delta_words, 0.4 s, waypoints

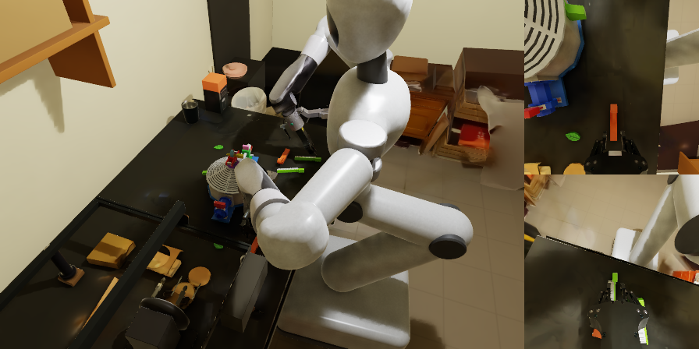R 209 925 1100, 51 85 -12, -8 -9 -99, 24. L -30 921 657, 0 100 -1, 93 0 -37, 33. Camera 976, 0 69 72, 100 0 0

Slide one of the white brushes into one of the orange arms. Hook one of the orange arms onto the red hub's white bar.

R right 25 down 34 near 5 cw 1 tipright 1 open 1 L right 4 down 41 away 4 tipaway 1 tipright 1
